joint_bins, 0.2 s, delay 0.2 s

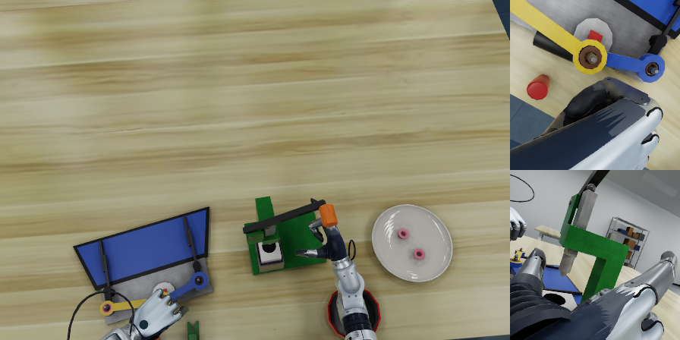R joints -19 -3 -2 40 3 -50 16, 335 -50 172, 18 94 28, 90 -27 34, 92, tips 24 40 136, 26 154 125, -1 78 86, -15 79 84, -29 84 78. L joints 38 96 -4 -8 48 -26 41, 182 235 94, 11 -12 -99, 64 -75 16, 33, tips -6 77 134, -9 123 133, 4 82 83, 18 84 81, 32 88 73. Camera 71 45 1030, 43 0 -90, -5 -100 -2

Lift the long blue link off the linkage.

128 128 128 128 128 128 128 255 128 128 128 128 128 128 128 128 128 128 128 128 128 128 128 125 130 123 138 101 133 119 102 128 128 128 128 128 128 128 128 128 128 128 128 128 128 128
